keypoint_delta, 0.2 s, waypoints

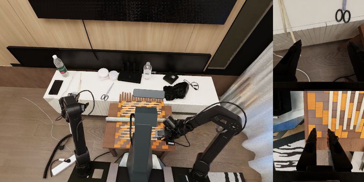R 176 925 270, -38 93 1, 2 0 100, 15. L -375 910 519, 17 62 77, 98 0 -21, 79. Camera 1049, 1 83 56, 100 -1 0

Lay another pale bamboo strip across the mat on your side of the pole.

R500500500500500504500500495 L479506523468487534455485494
